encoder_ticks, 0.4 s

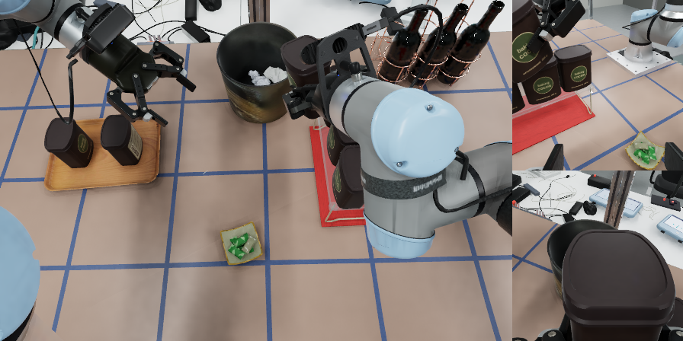R joints 105 -91 117 -168 -91 -11, 569 -86 337, 75 20 -64, 36 -92 14, 65. L joints -81 -116 -69 -133 49 149, 543 150 315, -44 -75 -50, -86 50 1, 87. Camera 183 1 804, 42 3 -91, -1 -100 -4
3242,1018,3379,134,1009,1924,65,1130,730,1263,536,2601,3738,87

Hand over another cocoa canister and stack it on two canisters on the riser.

3192,1068,3485,-188,934,2050,25,1130,730,1263,536,2601,3738,87
